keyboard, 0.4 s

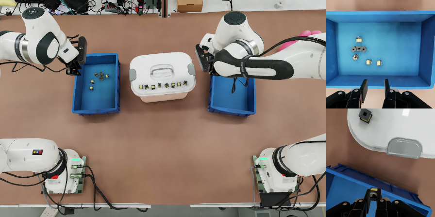R 237 845 505, 2 100 3, -27 -2 96, 15. L -419 828 503, 0 100 -1, 6 -1 -100, 34. Camera 1040, -1 94 35, 100 1 0

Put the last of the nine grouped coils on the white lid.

R> a84 r7 s2 e5 x15 L> x1
